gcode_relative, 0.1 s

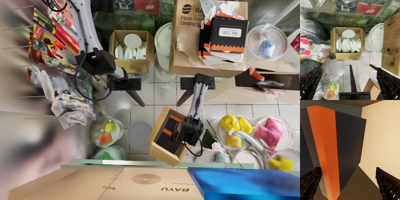R -364 -94 -298, -38 21 -90, -80 42 43, 94. L 277 268 310, 46 -3 -89, -3 -100 1, 94. Camera -259 4 850, 18 7 -98, 1 -100 -7

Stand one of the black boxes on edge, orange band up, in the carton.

T1 G91 G1 X-2.1 Y0.2 Z0.1 A-0.1 B-0.2 C-0.3 S94.0
